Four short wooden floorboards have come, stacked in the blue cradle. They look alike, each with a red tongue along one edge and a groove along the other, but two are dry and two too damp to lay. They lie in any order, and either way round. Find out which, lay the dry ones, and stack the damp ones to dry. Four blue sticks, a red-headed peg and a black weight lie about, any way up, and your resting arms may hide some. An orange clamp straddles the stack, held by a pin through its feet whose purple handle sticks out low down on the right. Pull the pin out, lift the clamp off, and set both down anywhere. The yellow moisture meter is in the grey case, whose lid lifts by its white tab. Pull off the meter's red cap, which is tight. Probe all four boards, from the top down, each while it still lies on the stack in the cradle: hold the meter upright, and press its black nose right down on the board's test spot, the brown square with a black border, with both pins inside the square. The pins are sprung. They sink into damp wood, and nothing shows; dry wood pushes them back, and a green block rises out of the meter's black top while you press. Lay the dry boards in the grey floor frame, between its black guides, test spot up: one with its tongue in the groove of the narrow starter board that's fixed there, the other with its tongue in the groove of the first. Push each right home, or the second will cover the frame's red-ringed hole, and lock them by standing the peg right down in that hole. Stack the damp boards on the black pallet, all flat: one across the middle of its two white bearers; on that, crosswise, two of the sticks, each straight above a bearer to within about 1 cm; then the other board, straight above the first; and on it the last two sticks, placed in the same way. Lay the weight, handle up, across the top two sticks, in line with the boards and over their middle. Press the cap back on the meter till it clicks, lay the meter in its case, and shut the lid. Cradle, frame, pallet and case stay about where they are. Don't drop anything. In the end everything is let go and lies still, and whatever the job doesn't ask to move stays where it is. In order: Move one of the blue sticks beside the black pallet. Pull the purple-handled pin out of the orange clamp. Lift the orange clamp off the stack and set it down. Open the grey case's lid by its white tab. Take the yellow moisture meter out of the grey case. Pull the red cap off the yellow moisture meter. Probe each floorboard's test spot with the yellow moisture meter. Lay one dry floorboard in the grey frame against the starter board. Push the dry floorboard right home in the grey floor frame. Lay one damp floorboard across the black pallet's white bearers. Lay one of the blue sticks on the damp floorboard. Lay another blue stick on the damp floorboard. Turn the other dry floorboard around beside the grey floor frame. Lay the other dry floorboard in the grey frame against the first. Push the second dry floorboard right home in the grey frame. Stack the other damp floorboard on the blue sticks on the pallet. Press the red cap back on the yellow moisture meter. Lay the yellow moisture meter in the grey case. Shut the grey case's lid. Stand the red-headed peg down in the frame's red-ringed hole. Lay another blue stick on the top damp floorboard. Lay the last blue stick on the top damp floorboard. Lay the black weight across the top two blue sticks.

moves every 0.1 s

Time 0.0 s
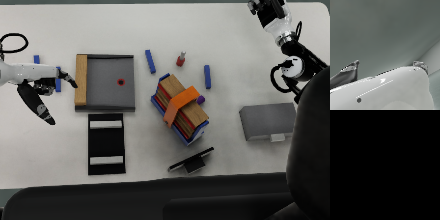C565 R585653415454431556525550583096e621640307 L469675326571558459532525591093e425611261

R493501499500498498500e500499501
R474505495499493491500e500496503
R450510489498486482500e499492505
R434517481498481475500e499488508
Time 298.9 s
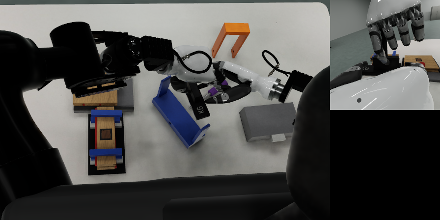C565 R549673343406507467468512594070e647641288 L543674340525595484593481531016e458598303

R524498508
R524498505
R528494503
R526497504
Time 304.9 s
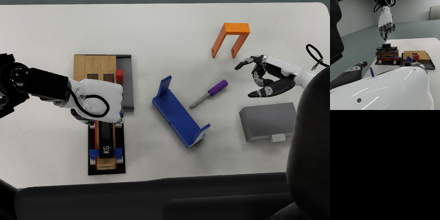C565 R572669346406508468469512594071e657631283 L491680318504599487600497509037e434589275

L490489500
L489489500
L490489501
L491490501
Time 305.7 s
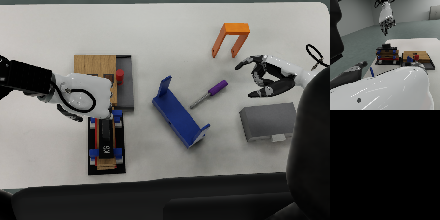C565 R572669346406508468469512594071e657631283 L485674318504599487599498510037e432586270

hold
hold
hold
hold
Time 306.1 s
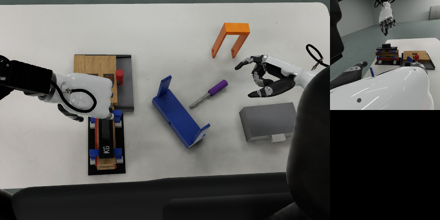C565 R572669346406508468469512594071e657631283 L485674318504599488600497509037e432586270

hold
hold
hold
hold
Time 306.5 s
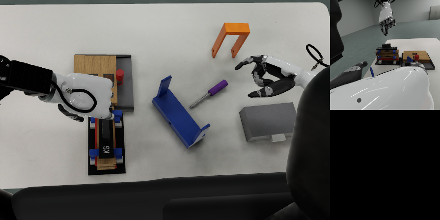C565 R572669346406508468469512594071e657631283 L485674318504599488600497509037e432586270

hold
hold
hold
hold
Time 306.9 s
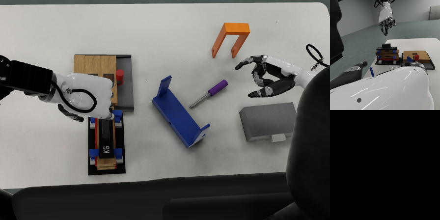C565 R572669346406508468469512594071e657631283 L485674318504599488600497509037e432586270

done
